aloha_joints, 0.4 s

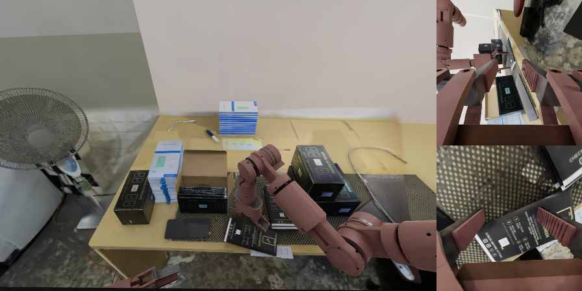R joints -55 114 78 -70 -14 104 72, 404 -106 8, 9 -13 -99, -62 -78 4, 81. L joints -35 -98 112 -112 86 -37 36, 223 131 77, 42 -87 -25, -10 23 -97, 40. Torso joints 140. Base. Camera 58 0 688, 76 1 -65, 1 -100 -1
[-0.616, -1.709, 1.955, -1.953, 1.496, -0.645, 0.624, 0.49, -0.967, 1.995, 1.359, -1.225, -0.250, 1.819, 1.253, 1.00, 0.140, 0.000, 0.000, 0.000]

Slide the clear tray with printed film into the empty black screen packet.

[-0.616, -1.709, 1.955, -1.953, 1.496, -0.645, 0.624, 0.49, -0.960, 1.988, 1.350, -1.212, -0.239, 1.814, 1.260, 1.00, 0.140, 0.000, 0.000, 0.000]
